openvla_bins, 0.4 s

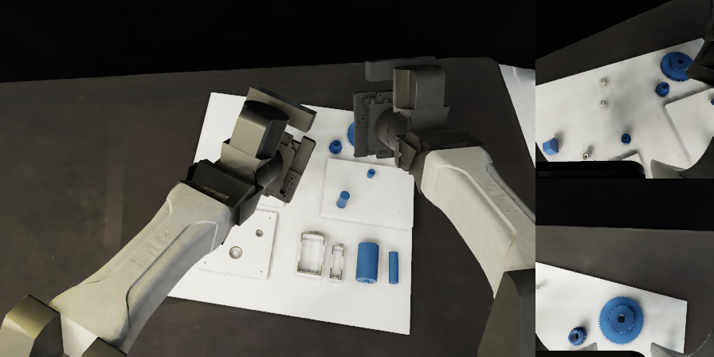R 184 -65 782, -8 -32 94, 99 -10 5, 57. L 9 -11 752, 33 -28 90, 88 43 -19, 59. Camera 735, 1 -42 -91

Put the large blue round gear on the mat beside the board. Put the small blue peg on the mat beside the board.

124 105 141 128 128 128 198 141 109 139 127 127 128 201
